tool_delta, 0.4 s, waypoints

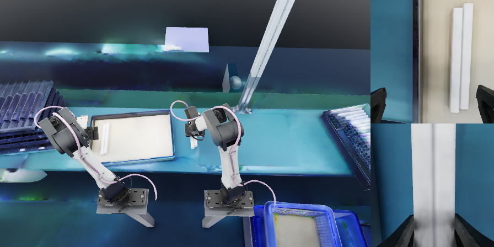R 60 1022 553, -6 92 38, 100 4 6, 35. L -496 998 509, -7 92 38, 99 1 15, 89. Camera 1141, 1 86 51, 100 -2 0

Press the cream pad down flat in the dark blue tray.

R506439515495498501487 L500506488496500503501
